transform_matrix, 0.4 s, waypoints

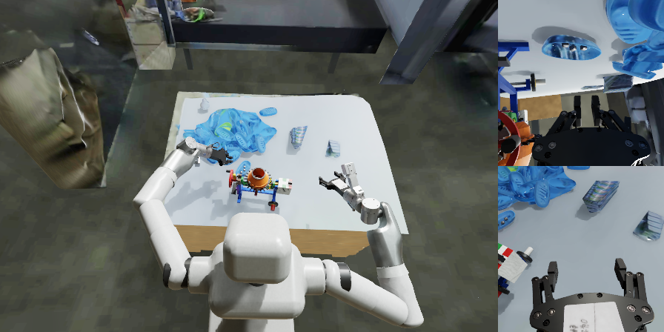R 437 -321 237, 81 35 -47, 38 -92 -2, 69. L 587 130 120, 18 -69 -70, 98 14 12, 13. Camera -122 19 1243, 51 1 -86, 3 -100 1
right matrix: 0.442 0.383 0.811 0.437 0.164 -0.923 0.347 -0.321 0.882 -0.020 -0.471 0.237; gripper: 0.069
left matrix: -0.018 0.983 0.184 0.587 0.706 0.143 -0.694 0.130 -0.708 0.118 -0.696 0.120; gripper: 0.013

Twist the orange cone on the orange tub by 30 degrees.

right matrix: 0.442 0.383 0.811 0.437 0.164 -0.924 0.347 -0.321 0.882 -0.020 -0.471 0.237; gripper: 0.070
left matrix: 0.185 0.980 0.075 0.588 0.818 -0.111 -0.564 0.124 -0.544 0.166 -0.822 0.117; gripper: 0.012
